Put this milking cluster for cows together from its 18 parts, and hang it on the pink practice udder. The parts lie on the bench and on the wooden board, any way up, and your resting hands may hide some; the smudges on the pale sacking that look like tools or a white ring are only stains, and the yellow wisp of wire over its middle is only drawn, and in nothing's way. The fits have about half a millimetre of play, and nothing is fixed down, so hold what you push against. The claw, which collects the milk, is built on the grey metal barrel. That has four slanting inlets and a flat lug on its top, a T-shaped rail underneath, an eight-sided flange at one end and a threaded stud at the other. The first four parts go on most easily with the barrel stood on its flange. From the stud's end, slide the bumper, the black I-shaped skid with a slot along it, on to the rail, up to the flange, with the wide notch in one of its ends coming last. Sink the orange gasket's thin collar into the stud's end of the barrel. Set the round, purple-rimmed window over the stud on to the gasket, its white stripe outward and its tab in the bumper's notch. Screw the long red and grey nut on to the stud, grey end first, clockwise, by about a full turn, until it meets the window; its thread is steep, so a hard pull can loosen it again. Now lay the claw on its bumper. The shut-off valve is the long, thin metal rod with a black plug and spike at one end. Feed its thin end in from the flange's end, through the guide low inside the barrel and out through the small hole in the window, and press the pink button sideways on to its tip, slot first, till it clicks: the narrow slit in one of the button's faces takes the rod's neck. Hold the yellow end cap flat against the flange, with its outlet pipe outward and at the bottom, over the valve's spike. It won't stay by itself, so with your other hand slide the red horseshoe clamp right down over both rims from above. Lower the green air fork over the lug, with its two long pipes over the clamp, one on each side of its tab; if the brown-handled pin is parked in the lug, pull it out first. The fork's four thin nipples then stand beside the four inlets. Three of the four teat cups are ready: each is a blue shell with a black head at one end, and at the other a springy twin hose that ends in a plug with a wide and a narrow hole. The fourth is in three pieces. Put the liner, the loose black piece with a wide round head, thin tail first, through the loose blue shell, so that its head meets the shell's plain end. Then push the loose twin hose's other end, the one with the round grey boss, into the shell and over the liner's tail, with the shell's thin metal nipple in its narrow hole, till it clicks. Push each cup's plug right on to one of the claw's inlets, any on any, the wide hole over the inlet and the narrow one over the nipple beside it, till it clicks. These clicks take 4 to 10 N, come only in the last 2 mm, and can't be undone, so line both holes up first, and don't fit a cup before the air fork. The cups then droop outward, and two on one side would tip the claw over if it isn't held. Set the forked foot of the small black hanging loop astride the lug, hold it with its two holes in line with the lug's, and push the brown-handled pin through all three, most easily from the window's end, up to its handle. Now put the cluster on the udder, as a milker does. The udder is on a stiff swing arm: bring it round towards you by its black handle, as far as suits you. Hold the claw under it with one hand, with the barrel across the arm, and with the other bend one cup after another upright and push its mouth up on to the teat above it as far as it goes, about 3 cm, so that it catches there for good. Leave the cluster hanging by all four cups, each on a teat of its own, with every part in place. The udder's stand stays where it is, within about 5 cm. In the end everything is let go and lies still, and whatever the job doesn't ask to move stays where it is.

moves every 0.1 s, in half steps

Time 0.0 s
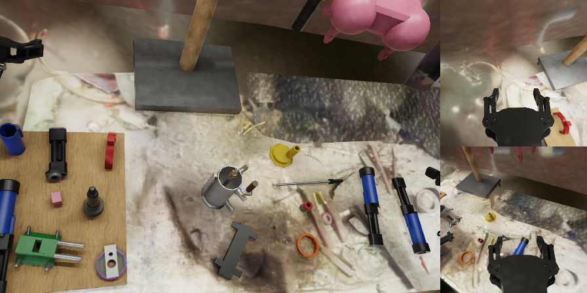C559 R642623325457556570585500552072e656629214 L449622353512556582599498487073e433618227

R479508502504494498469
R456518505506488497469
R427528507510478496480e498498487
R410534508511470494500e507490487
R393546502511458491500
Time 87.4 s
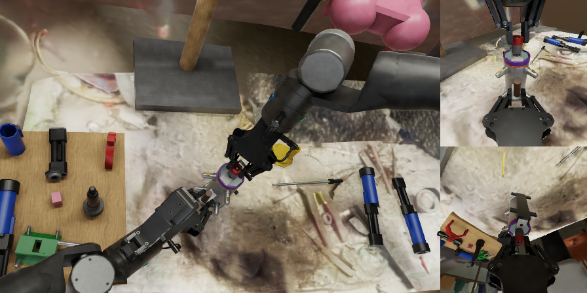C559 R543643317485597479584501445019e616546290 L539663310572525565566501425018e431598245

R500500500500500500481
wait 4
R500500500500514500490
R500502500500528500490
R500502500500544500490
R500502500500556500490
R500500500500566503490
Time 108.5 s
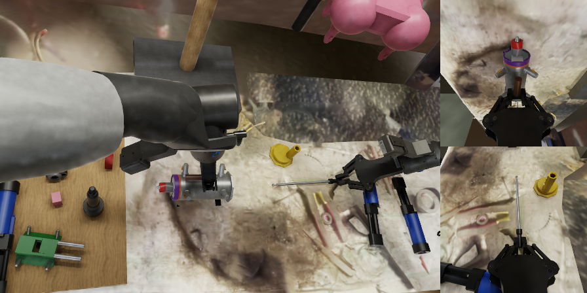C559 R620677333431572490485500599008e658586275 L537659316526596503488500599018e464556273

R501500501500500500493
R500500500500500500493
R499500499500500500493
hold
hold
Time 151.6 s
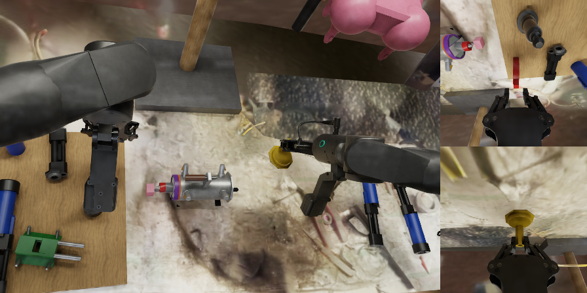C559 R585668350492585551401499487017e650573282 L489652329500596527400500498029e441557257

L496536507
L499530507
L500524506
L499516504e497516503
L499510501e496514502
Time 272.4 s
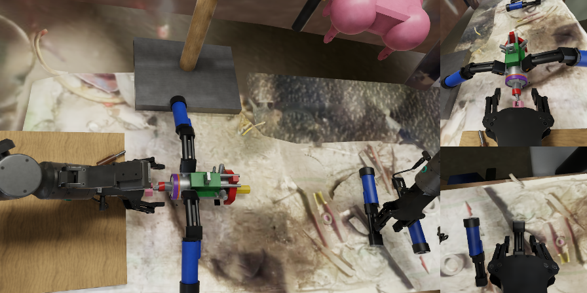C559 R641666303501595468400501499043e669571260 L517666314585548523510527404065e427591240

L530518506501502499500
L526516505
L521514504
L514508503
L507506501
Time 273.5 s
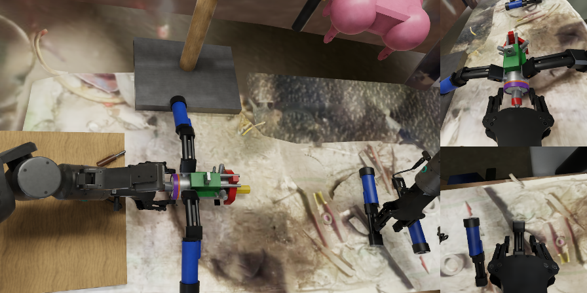C559 R641666303501595468400501499043e669571260 L522670315585548523510527404052e430593245

L503498500500500500460
L503498500500500500460
L503498500500500500460
L500498500500500500460
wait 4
R501508496
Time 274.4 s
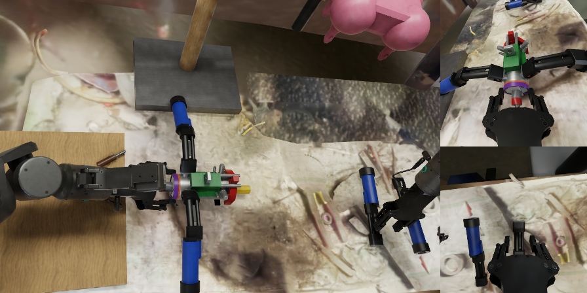C559 R641666303501595468400501499043e669571259 L522670315584548523510527404051e430593245

R501516493
R500526489501502499500
R500532486504502498500
R498534484
R498532484
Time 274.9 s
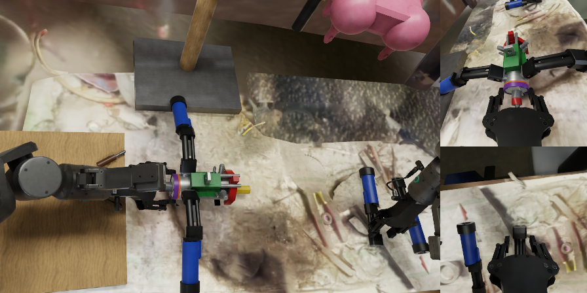C559 R641673300502595470400502500043e670574258 L522670315584548523510527404051e430593245

R500526489
R501522490
R500514494
R500510497
R501504499
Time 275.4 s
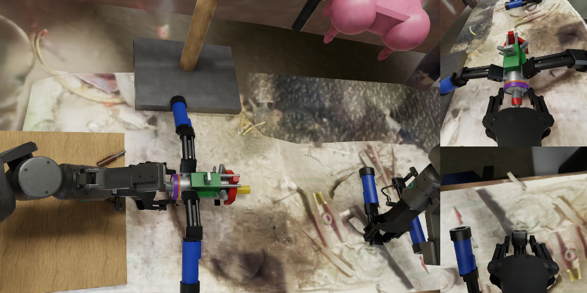C559 R641676299502595470400502500043e670575258 L522670315584548523510527404051e430593245

R501502499
hold
hold
R500502500500500500460
R500502500500500500460
R500500500500500500469
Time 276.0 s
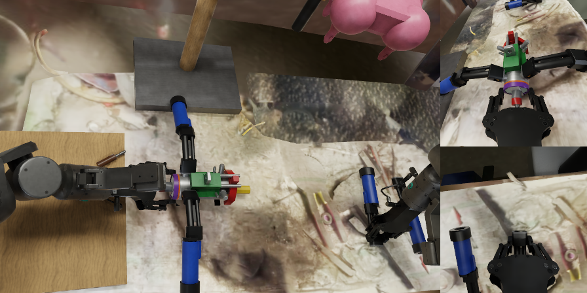C559 R641676299502595470400502500031e670575258 L522670315584548523510527404051e430593245

R501500499500500500470
R501500499500500500470
R500500500
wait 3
R500490500
R500480500
R499464501
R497454500
R465434513508498500490
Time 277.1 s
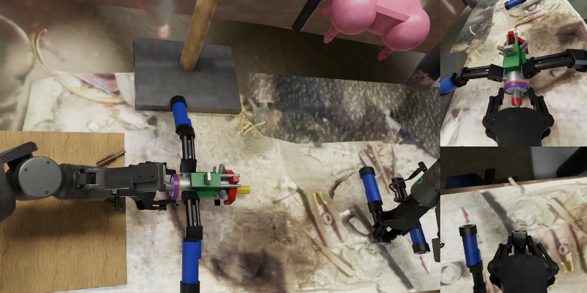C559 R640668299502595470400502500031e670573257 L522670315584548523510527404051e430593245

R430420524516498501490
R406418532520496502490
R405422533520494502490
R400430535520494502490
R398434538521496501490
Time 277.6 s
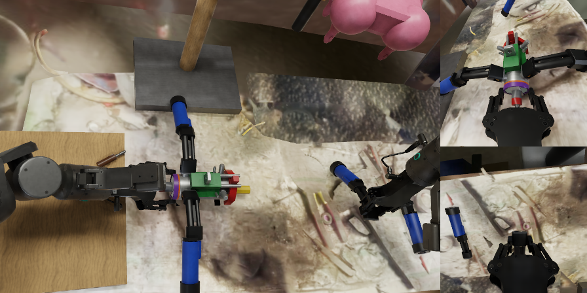C559 R617650307501599486400501499031e667565261 L522670315584548523510527404051e430593245

R390444536521494501490
R388450536523494502490e449440548
R385462536523494502490e440440551
R388470539523494500490
R385484539524494501490
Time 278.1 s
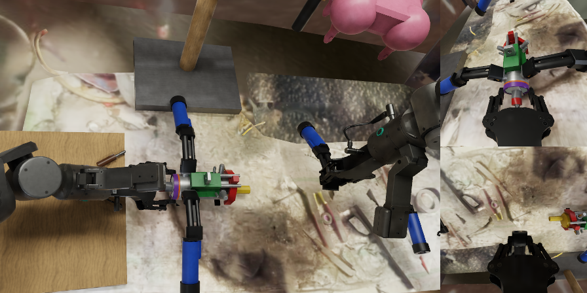C559 R588640317500600506400500495031e652553274 L522670315584548523510527404051e430593245

R382496539523494502490
R382510539521496501490
R382520539523496502490e401482554
R385532536523494502490e399494550
R390540536521496501490
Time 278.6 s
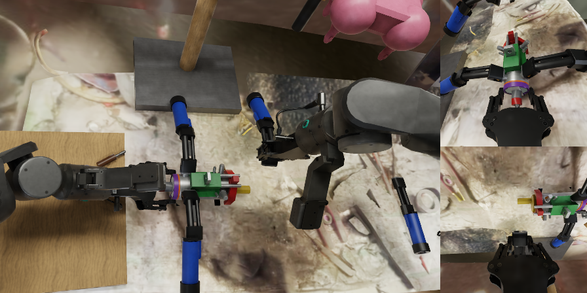C559 R559644327498596526400500492031e630549287 L522670315585548523510527404051e430593245

R404546530516496501490
R417544526516496501490
R440540520511498500490
R454536514507498501490
R475524512
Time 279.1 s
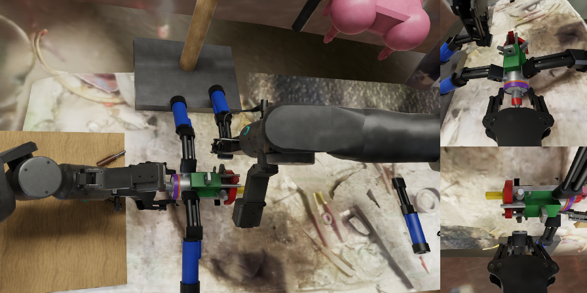C559 R542653332496593536401500490031e613554294 L522670315585548523510527404051e430593245

R486516506503500500490
R493508504
R496502502
hold
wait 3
R501502499503500503490
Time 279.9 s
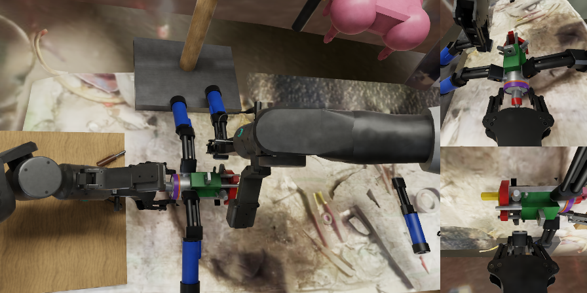C559 R540655333496593537401500490031e611556295 L522670315585548523510527404051e430593245

R501506496504498504490
R504512487
R502516483
R501516484
R501514487
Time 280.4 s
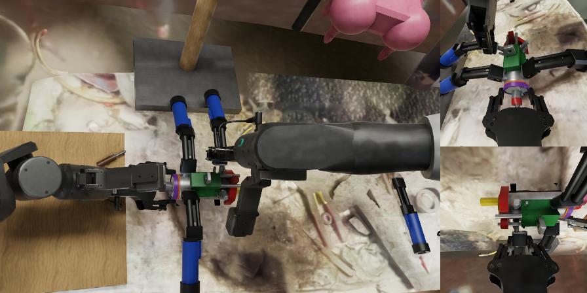C559 R541657331495592539401499489031e612556295 L522670315585548523510527404051e430593245

R501508490
R501506493
R501504496
hold
hold
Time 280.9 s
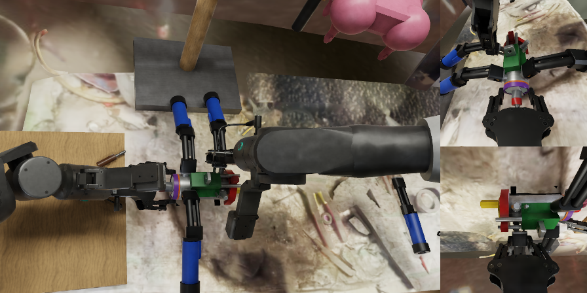C559 R541658330495592539401499489031e612557295 L522670315585548523510527404051e430593245

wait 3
R501506496
R501508493
R503512489
R501516484
R502518480
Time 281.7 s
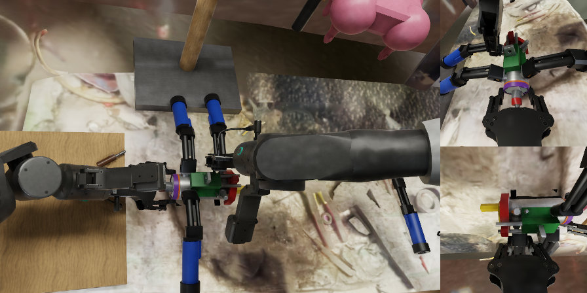C559 R541660328494592539401498489031e612557295 L522670315585548523510527404051e430593244

R503514486496500499490
R503512486
R500508492
R501506493
R501506493
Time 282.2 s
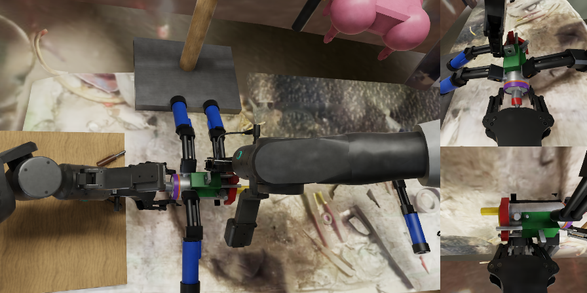C559 R541661327494592538401498489031e612558295 L522670315585548523510527404051e429593244

R501506493
R501506493
R501506493
R501506493
R501506493
R501506493
R501506493
R501506493
R501506493
R501506493
R501506493
R501506493
R501506493
R501504496499500499514
R500502500500500500512
R501502499500500500510
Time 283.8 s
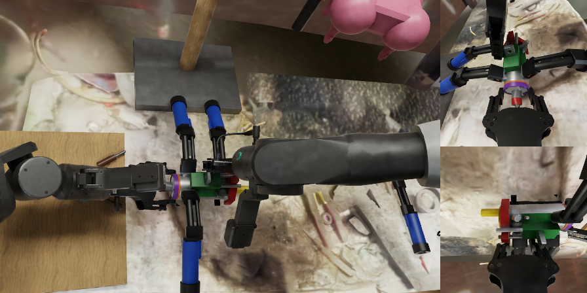C559 R541661327495592538401499489040e612558295 L522670315585548523510527404051e429593244

hold
hold
R500498503
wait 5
R500486497
R503474491
R522462485
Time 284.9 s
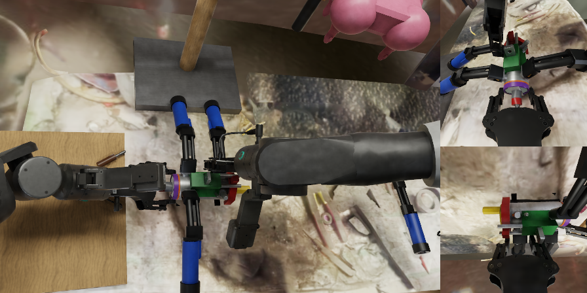C559 R542659326495592539401499489041e612557295 L522670315585548523510527404051e429593244

R541456484
R582464493500502500500
R615476499
R634486504503504500500
R630486503e632520438
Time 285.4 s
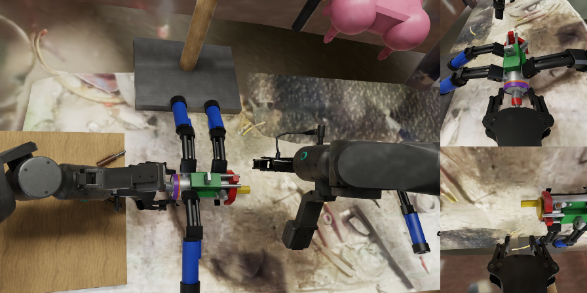C559 R564651326495591540400498491041e634551286 L522670315585548523510527404051e429593244

R630492500e633540428
R629494501500504500500
R630500500501504501500
R629502501501504501500e605576390
R630510500501504501500e591594385
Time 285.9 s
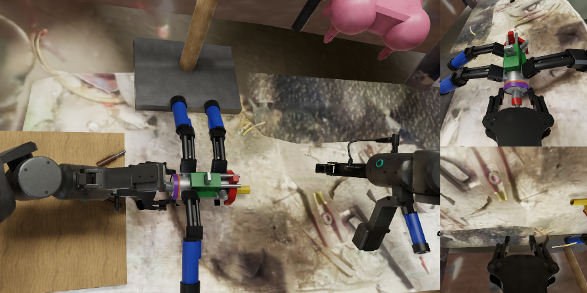C559 R601650328496591542400499492041e666565261 L522670315585548523510527404051e429593244

R627514503501504501500
R625520503501504501500
R627522506501506501500
R627528503501506501500
R627532506501506501500
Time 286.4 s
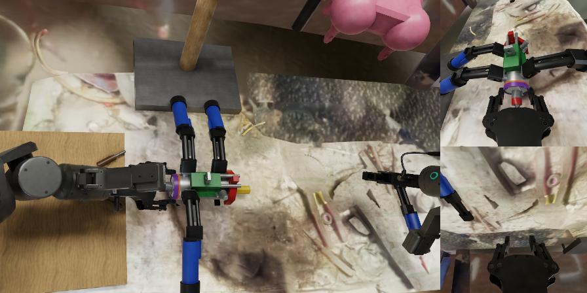C559 R633655329497590544400499494041e677581235 L522670315585548523510527404051e429593244

R626536504
R627538506501506501500
R613536503501506501500e501494467
R599536501e502482483
R578528500
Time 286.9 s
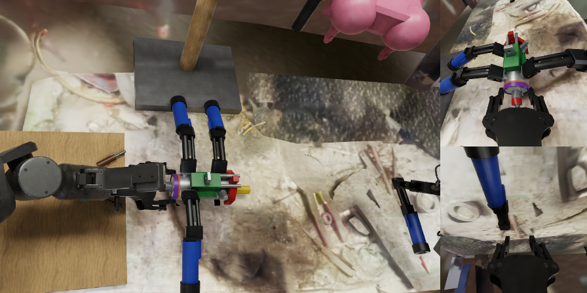C559 R660664331497589545400498496041e677584226 L522670315585548523510527404051e429593244

R564522500500504500500
R538514501
R524510498
R508504500
R504502498
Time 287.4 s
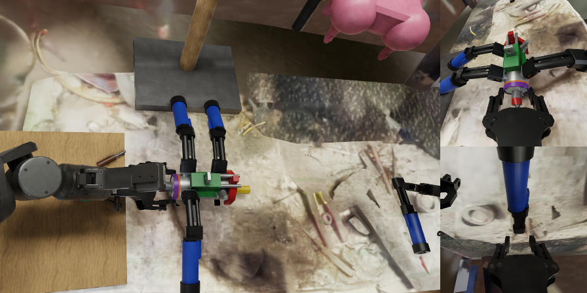C559 R668666331498589546400498498041e677584225 L522670315585548523510527404051e429593244

hold
hold
R499510504
R499516507501498499500
R496526510
R496532513
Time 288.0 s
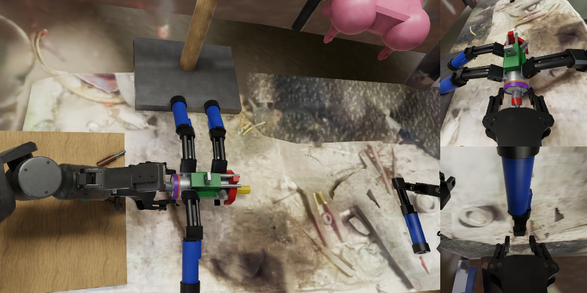C559 R668670333498588547400499497041e677583228 L522670315585548523510527404051e429593244

R495534514500498500500
R497534514
R499530510
R499522507
R499514504
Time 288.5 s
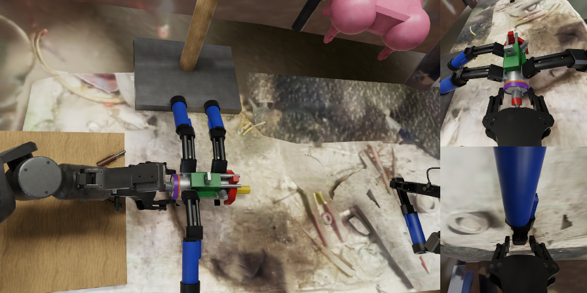C559 R668676336498588547400499497041e677581234 L522670315585548523510527404051e429593244

R499510501
R499504501
hold
R497502497
R497502497
R497502497
R497502497
R497502497
R497502497
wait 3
R499502499499500501460
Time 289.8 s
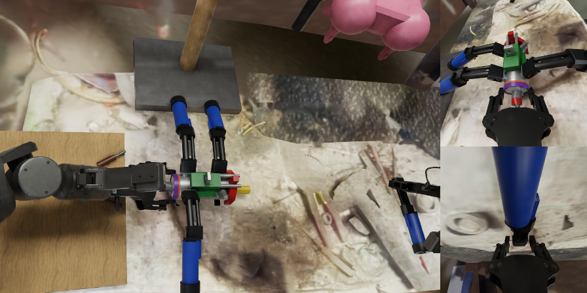C559 R667677336498588547400499497036e677581235 L522670315585548523510527404051e429593244

R499502499499500501460
R501502501500500500470
R501502501500500500470
R503502500500500500470
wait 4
R503490500
R503480500
R502458504
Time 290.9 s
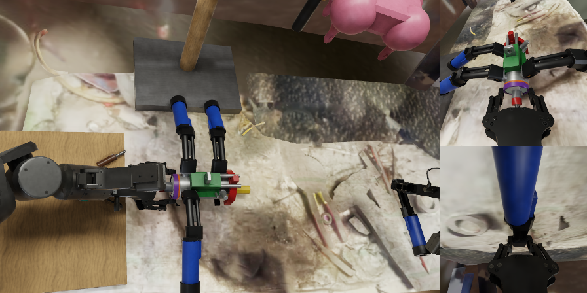C559 R667675335497589545400498497031e677582234 L522670315585548523510527404051e429593244

R500438511
R490404516
R481378520
R443384525500498500490
R413406525493498499490
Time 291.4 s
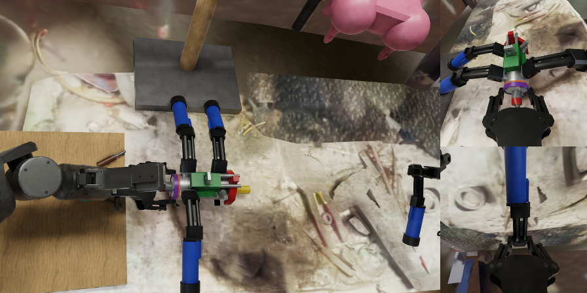C559 R659654336497591542400498497031e677582232 L522670315585548523510527404051e429593244

R389434512487494496490
R384450503487494496490
R381466491484496496490
R380472490484496496490
R379478484483496498490e472486581
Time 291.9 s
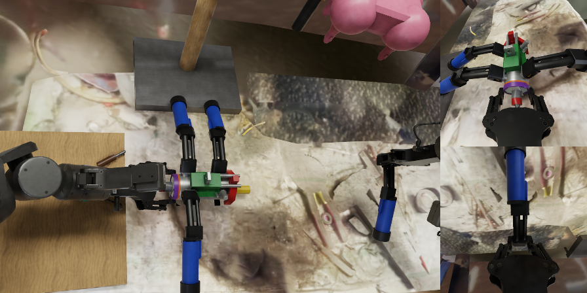C559 R629645333498597526400499495031e672574251 L522670315585548523510527404051e429593244

R381484480483496498490e465490583
R375490477484496499490
R376492476483496498490
R381494474483498498490
R382498476483498498490
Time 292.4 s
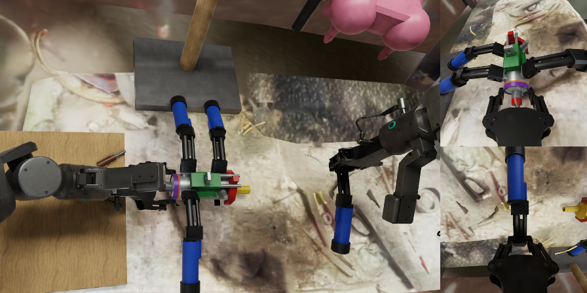C559 R597643325498600508400498492031e660569272 L522670315585548523510527404051e429593244

R382502473483498498490
R383506471483498498490e410464574
R383510469483498498490e402468567
R385512470484498496490
R386520466483498498490
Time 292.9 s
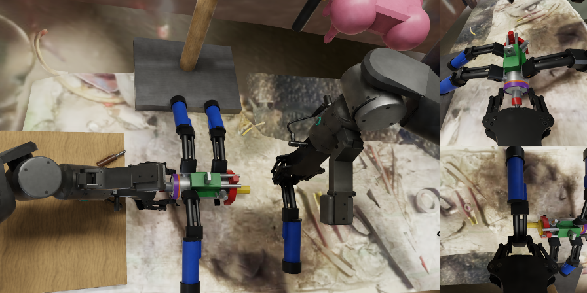C559 R567647315500600491400499490031e637563289 L522670315585548523510527404051e429593244

R387524461483498498490
R403528462486500497490e405498533
R417532465489500500490e414496523
R446532476493500499490
R461530480496500499490
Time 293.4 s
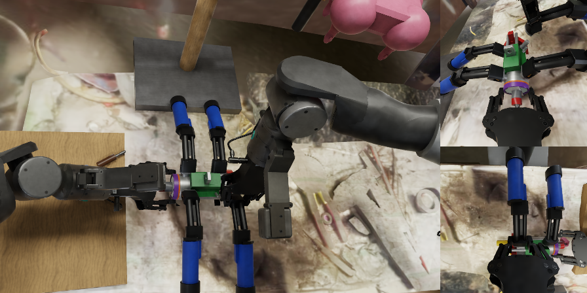C559 R546654305501598479401498489031e617564296 L522670315585548523510527404051e429593244

R476522488
R486514495e472474498
R494504503e479468496
R502498510
R499498507
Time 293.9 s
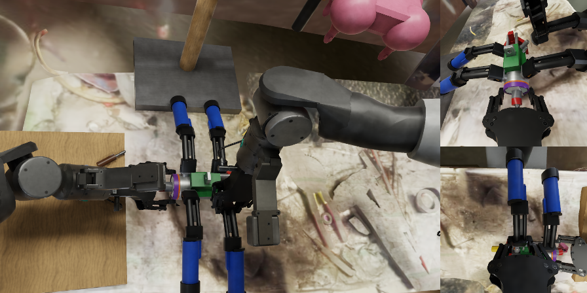C559 R544657303501597478401498489031e613562296 L522670315585548523510527404051e429593244

R497496506
R497496506
R497496506
R497496506
R497496506
R499498504
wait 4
R497496503499502501490
R497492506
